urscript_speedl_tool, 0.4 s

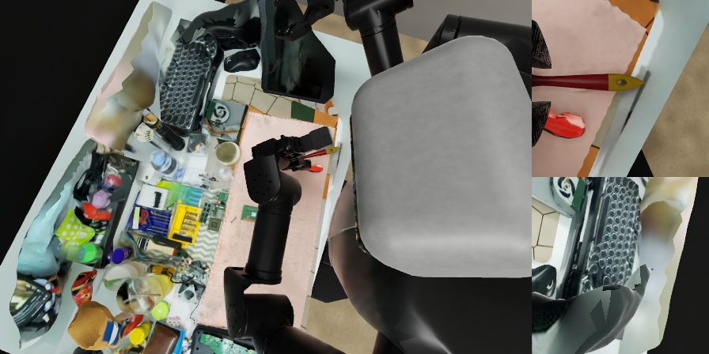R 20 638 563, -81 58 -2, -3 -1 100, 92. L 127 814 235, 46 86 21, 26 9 -96, 27. Camera 866, 0 98 20, 100 0 0

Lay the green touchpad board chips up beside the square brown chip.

speedl(in_tool([0.000, 0.000, 0.000, 0.00, 0.00, 0.00]), a=5) # right
rq_move(0) # right
speedl(in_tool([-0.003, 0.013, -0.016, -0.01, 0.00, 0.00]), a=5) # left
rq_move(178) # left
